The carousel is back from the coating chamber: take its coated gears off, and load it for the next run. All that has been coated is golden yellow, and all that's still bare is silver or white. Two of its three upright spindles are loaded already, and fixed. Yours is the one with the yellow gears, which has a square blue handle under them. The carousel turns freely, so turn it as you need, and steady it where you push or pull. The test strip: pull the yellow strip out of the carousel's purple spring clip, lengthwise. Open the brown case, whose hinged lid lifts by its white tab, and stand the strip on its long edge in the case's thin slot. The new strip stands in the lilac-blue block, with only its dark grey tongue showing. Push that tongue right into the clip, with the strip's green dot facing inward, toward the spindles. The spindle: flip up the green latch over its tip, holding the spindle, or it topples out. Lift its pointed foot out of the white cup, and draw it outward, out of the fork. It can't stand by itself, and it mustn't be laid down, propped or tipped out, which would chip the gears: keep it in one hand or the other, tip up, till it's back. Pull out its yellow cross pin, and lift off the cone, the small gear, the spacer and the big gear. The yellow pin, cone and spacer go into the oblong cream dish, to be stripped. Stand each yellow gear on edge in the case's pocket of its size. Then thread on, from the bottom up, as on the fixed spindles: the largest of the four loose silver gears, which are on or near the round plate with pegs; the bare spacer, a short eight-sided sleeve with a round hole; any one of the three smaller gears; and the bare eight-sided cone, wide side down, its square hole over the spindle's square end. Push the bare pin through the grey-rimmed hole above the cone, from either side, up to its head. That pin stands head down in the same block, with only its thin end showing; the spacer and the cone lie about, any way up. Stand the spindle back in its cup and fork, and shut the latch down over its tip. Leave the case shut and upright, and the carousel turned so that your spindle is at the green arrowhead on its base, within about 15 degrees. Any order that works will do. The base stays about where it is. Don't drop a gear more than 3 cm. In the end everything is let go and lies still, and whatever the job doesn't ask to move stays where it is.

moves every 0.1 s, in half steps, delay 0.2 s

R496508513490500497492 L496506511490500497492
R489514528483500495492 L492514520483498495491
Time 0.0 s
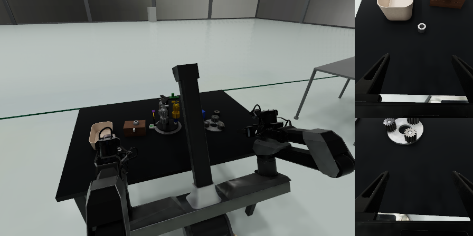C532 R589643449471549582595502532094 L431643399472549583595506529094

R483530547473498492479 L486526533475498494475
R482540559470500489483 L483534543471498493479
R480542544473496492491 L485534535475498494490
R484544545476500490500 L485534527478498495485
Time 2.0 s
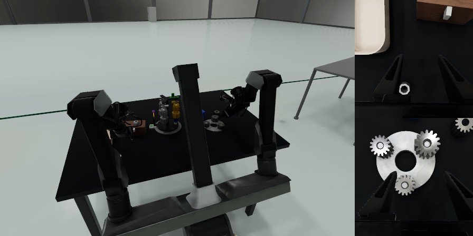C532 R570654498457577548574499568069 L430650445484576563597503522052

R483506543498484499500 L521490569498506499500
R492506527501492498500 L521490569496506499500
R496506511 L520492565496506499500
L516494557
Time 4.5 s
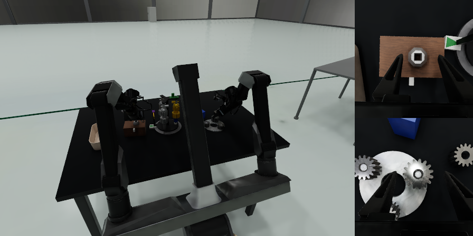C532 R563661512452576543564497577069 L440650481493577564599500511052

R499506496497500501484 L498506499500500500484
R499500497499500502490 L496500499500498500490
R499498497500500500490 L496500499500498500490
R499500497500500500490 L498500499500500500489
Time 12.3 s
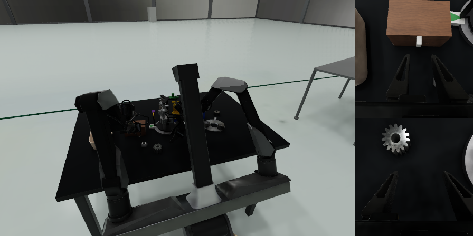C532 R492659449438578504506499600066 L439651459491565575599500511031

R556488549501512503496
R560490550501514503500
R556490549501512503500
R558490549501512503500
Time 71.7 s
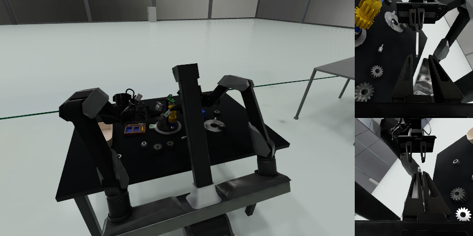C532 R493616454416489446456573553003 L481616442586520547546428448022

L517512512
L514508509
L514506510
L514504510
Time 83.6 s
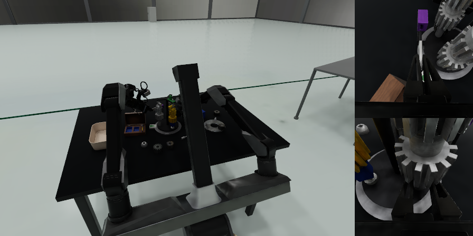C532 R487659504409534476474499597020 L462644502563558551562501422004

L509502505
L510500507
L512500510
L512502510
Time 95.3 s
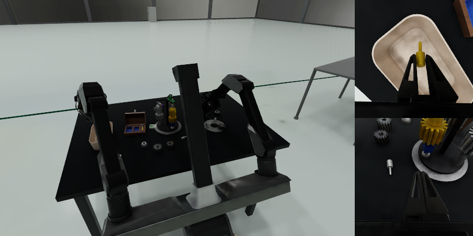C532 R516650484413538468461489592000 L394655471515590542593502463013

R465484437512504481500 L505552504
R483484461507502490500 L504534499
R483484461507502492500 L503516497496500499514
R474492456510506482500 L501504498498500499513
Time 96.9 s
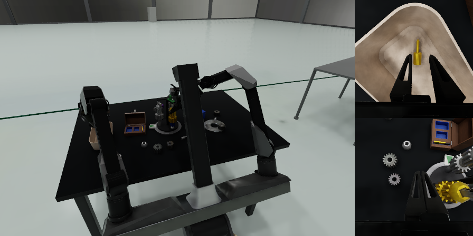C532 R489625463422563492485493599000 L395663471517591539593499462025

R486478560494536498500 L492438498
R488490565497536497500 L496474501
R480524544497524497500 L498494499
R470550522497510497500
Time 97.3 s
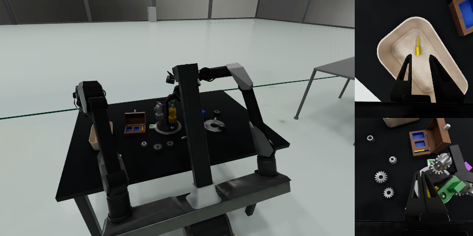C532 R484615475421561510510497599000 L394649471515590541592502462025

R493550508495504494500
R516534501497502495500
R537514503
R548498507
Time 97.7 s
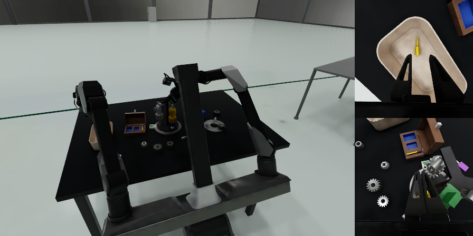C532 R480620478423561515517497599000 L394649471515590541592501462025

R555496517
R559496525
R556502534
R553508539497504495500
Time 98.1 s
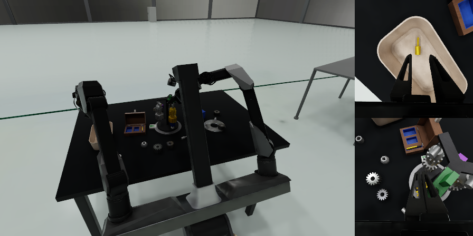C532 R487620479421560514516498599000 L394649471515590541592502462025

R541510538495504494500
R529510534497504495500
R518508529
R514506523
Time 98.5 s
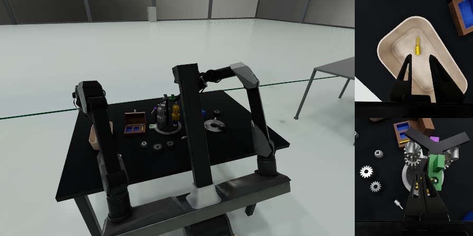C532 R496620486422561515517498599000 L394649471515590541592502462025

R512508523
R510508522497504495500
R508508515
R506510508
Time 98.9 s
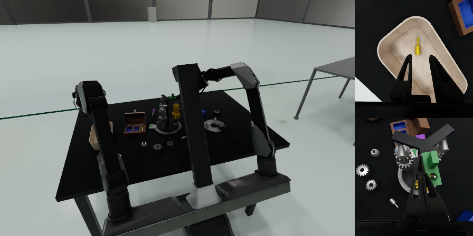C532 R497619489422561514516498599000 L394649471515590541592502462025

R512500495
R518494489
R518490489
R517484493
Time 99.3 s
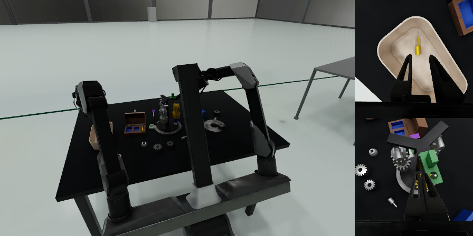C532 R497619490423561515517497599000 L394649471515590541592502462025

R516486496
R515488500
R514486502
R514486502
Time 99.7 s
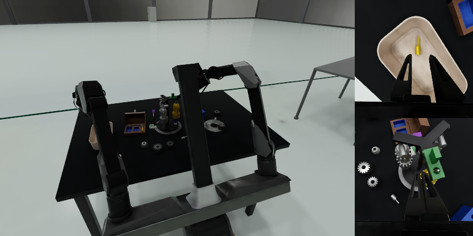C532 R499617488423562515516497599000 L394649471515590541592502462025

R514488502
R511492504
R510496503
R508500502
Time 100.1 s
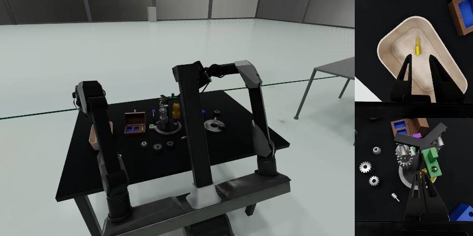C532 R501614488423562515517497599000 L394649471515590541592502462025

R506502502
R506502502
R506502502
R508502502
R508502502
R506502502
R506504502
R506504502
R506504502
R506504502
R506504502
R505502504
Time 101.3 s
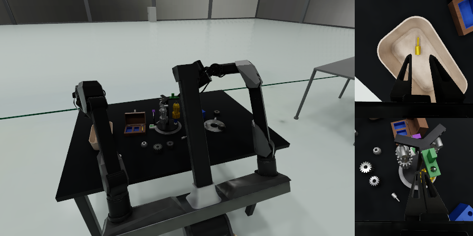C532 R501614488423562515517497599000 L394649471515590541592502462025

R505502504
R506502502
R504504501
R504502501
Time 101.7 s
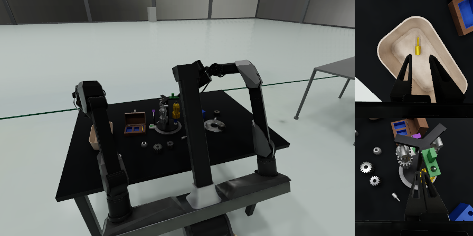C532 R501614488423562515517498599000 L394649471515590541592502462025

R506502502
R506504502
R506504502
R505502504
R503502503
R504502501
R504504501
R526516510499500504540 L528488504505500497500
R550528520498496506540 L555478511511502493500
R564542524498496506532 L574466512515504492492
R556544523500496508513 L574458512516504495492
R550548520500496508500 L572458510516504495495
R535560517499494510500 L572458510516504495494
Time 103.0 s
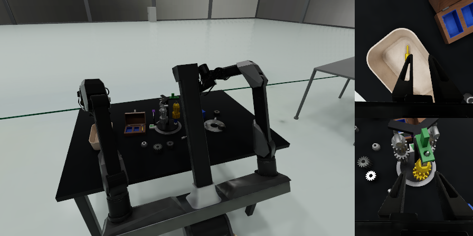C532 R508619491419557511512499599042 L403646472519587546593500462020

R522572515498492514500 L572460510516504495494
R515578513496490513500 L569462509516504495500
R512588510495490509500 L569462509516504495495
R509588511495490511500 L570462509516504495500
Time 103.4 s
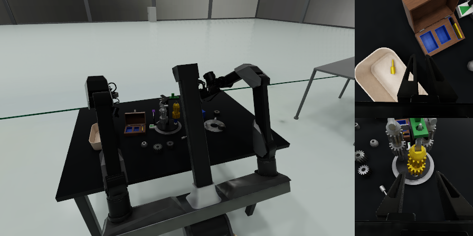C532 R513627494412546506506497600043 L416639475524580555592499460013

R509586511494490513500 L570462509516504495500
R494584505495490511500 L569462507515504492500
R480580498493490508500 L571462507515504492500
R475576494493490510500 L569462509516504495500
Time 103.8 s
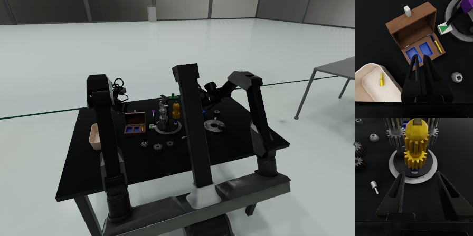C532 R514640497407536499498497600043 L429632477528573562591500459007

R465562491493492508500 L571462507517506493493
R459552490494496505500 L571462507515504492493
R457538491497496503500 L569464509515504492500
R476526495 L571464507515504492500
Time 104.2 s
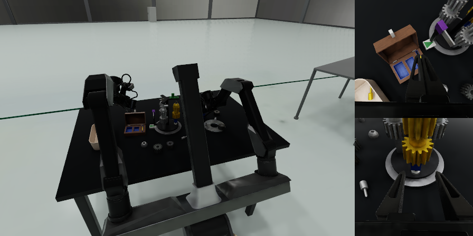C532 R508651496404529493492497600043 L442625479533565569590500457000

R494516500 L571464507515504492500
R503508503 L571464507515506492500
R503504505 L569466507515504492500
R503504505 L571470507515504492500
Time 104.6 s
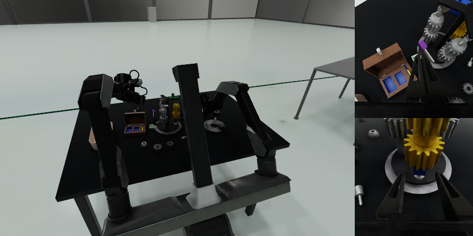C532 R503654494404527491490497599043 L456619482537556574590500456000

R503506503 L571472507513504491500
R503506503 L572478510511504493500
R503506503 L578486512511504493500
R503506503 L578490512511504493500
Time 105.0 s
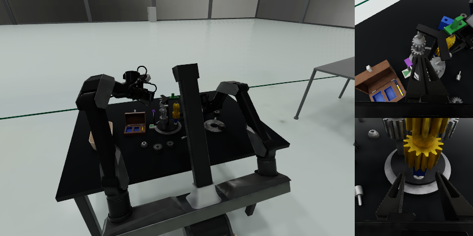C532 R503654495404527491490497599043 L468612484540546579589501454000

R503506503 L577500513508504494500
R503506503 L573508514506504495500
R502504501 L567512512505504497500
L551510510
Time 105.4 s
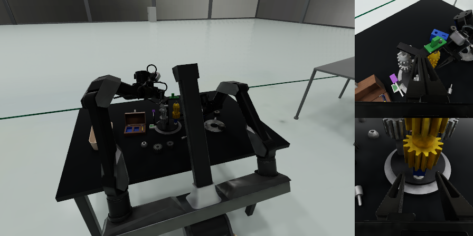C532 R503654495404527491490497599043 L482609487543538582588501453000

L541508509503502499500
L533506508
L529506507503500499500
L525504506
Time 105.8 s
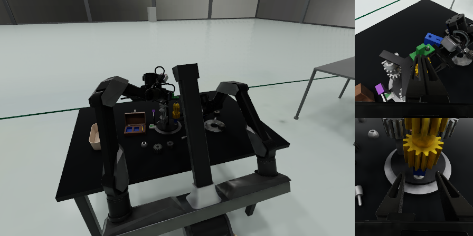C532 R503655495404527491490497599043 L491611489544536582588501452000

L522502503
L518502503503502499500
L518502503
L518504503
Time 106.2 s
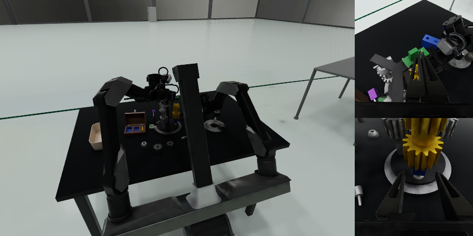C532 R503655495404527491490498599043 L495612490544535582588501452000

L518502501
L510500501
L504498501
hold
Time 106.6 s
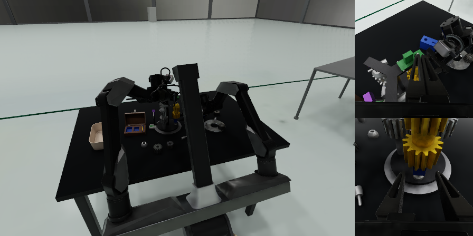C532 R503655495404527491490498599043 L498612490545535582587501452000

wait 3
R490506497498506499500
R481514494498514499500
R474516490497508501500
R474516490498502499500
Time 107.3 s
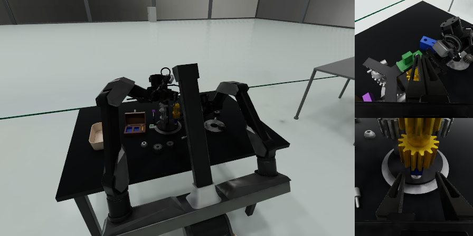C532 R502655496404528495495498600043 L498612490545534582587501452000

R476512497
R482506499501500503500
R485506500
R486508498498500499500
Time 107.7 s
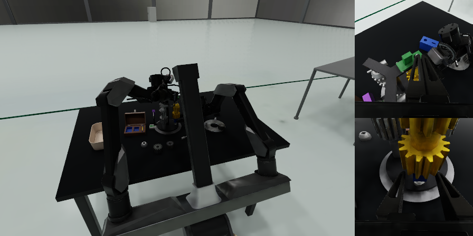C532 R498657494404528498497499600043 L498612490545534582587501452000

R489506496
R494502498500500500460
R498502499500500500460
R498502499500500500471
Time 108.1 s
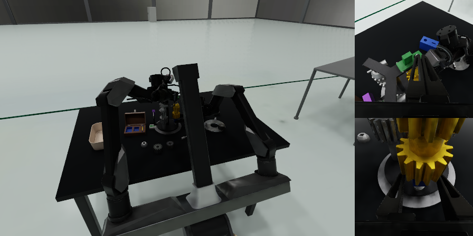C532 R496658494404528498498499600036 L498612490545534582587501452000

R498502499500500500478
R499502497500500500478
R499502497500500500478
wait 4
R498492499
R498482499
R499484497
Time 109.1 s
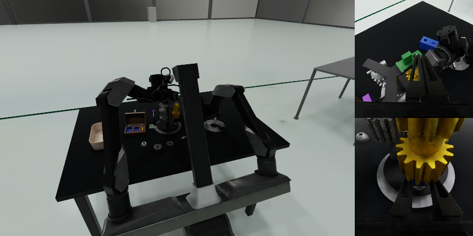C532 R496658495404528499498499600022 L498612490545534582587501452000

R499490497
R498490499
R498490499
R498490499
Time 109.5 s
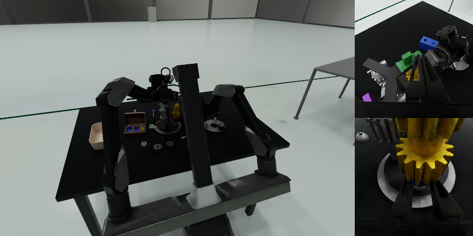C532 R496658494404529499499499600022 L498612490545534582587501452000

R498490499
R498490499
R498490499
R500492500
R500492500
R500492500
R500492500
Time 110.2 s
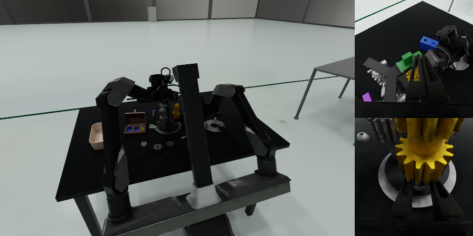C532 R496658494404529498498500600022 L498612490545534582587501452000

R500492500
R500492500
R499494502
R499494502
R499494502
R499494502
R499494502
R499494502
R499494502 L509512513
R499494502 L516522528
R499494502 L505518525498500499500
R499494502 L487508515
R499496502 L472492504
R499496502 L465480498
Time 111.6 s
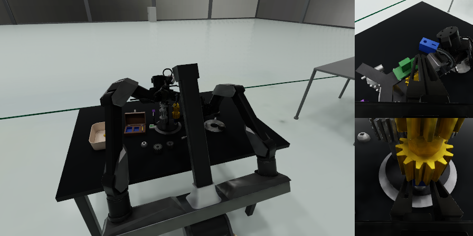C532 R496658494404529498498500600022 L500614494546534582587501451000

R499494502 L460478494
R499492502 L454482494
R499490502 L453490498
R499490502 L452498500
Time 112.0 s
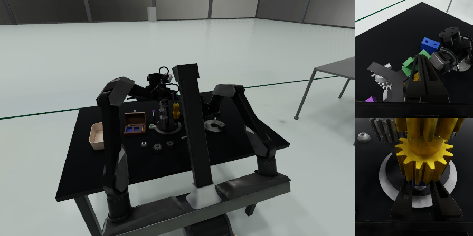C532 R496658494404529498498500600022 L496611493547533582587500450000

R497492501 L460506502
R497492501 L463510503
R499494502 L473508500
R499494504 L476508495
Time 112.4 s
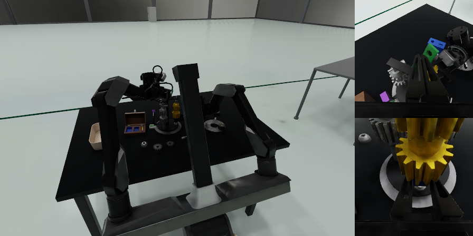C532 R496657494404529498498500600022 L488610494546532583587501451000

R499496504 L483500486
R499496504 L486496483
R499496504 L489492482
R499496504 L490490484
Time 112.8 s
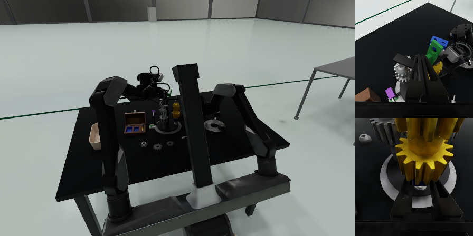C532 R496657494404529498498500600022 L485610493545533583587501452000

R499496504 L492490485
R499496502 L492490485
L492492485
L493494489
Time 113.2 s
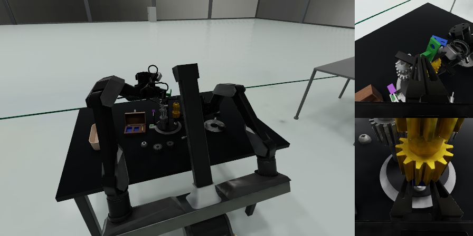C532 R496657494404529498498500600022 L483609491545533583587501452000

L498498493
hold
L499502497
hold
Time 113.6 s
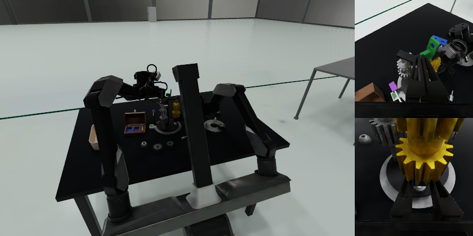C532 R496656494404529498498500600022 L482608489545533583588501452000

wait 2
R512500502 L478494485498502499540
R526502504 L456484472498504499540
R534502504 L440478458502502501540
R536500507 L438478451504504501522
R530498503 L447484454502504501509
R530498497 L457498449502506501500
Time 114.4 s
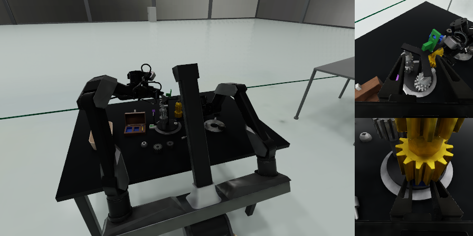C532 R500656494404529498498500600022 L475606483549534581586500448048

R531498489 L469512438503510499500
R529500488 L474518442502508501500
R511496470 L478520443504508501500
R499494449501500498490 L482524438503512499500
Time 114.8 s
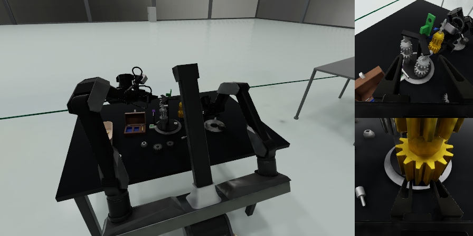C532 R506656493404529498498500600022 L468607473554533577582499442053

R491492441 L483528440500510500500
R491490441 L500536452502508501500
R493490441 L521546458502510501500
R492494443501498498490 L528548463498510499500
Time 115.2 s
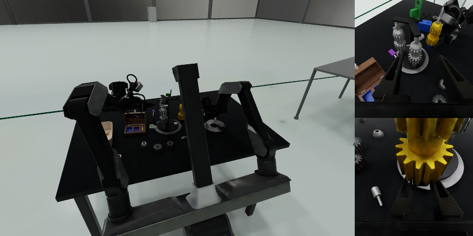C532 R505655485404529499498499600022 L466612462561532573577500436053

R479498445 L537548476498508499500
R465498445 L545548489
R470500453 L538542493
R461504463 L521524492496506499500
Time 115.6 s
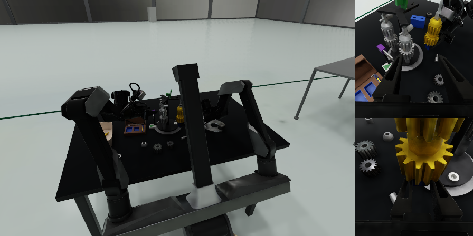C532 R501653473405530500499497600022 L472620456563530571574502433053

R446510473 L505510497
R451506475
R453508477
R453512481
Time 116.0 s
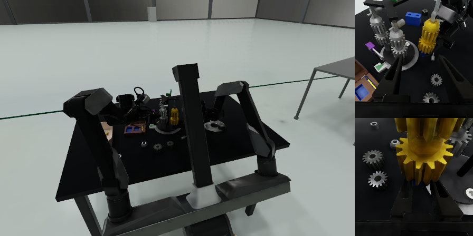C532 R493652467405530499498497600022 L475623455565531569573500431053

R451510476
R467510484
R474510488
R476508490
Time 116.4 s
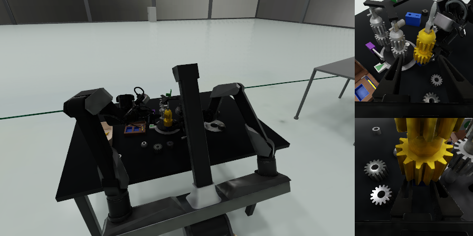C532 R485652464405530499498497600022 L475623455565531569573500431053

R474506488
R478508489
R481508492
R481506492
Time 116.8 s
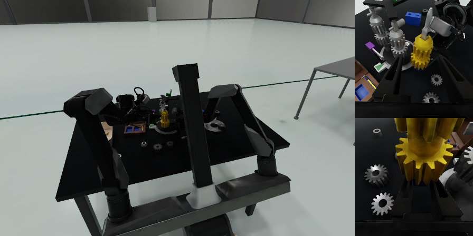C532 R481652462405530499498498600022 L475623455565531569573500431053

R481506492
R483504493
R489506495
R493506496
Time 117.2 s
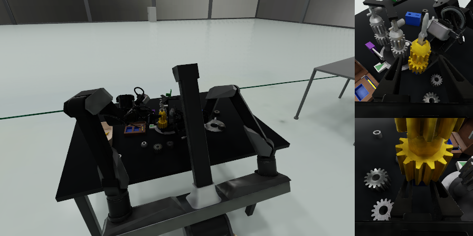C532 R478652461405530499498498600022 L475623455565531569573500431053

R494506498
R496504499
R496504499
R496504499
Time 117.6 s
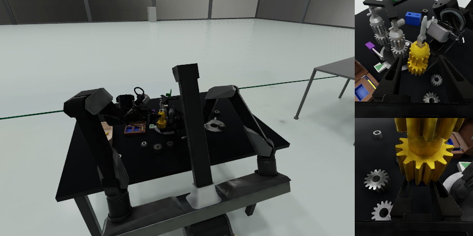C532 R477653460405530498498498600022 L475623455565531569573500431053

R496504499
R496504499
R497504497
R499504497 L511502512502498501500
L522504524
L531510528
L530510532502500501500
L519506520502500501470
L510504507500502500470
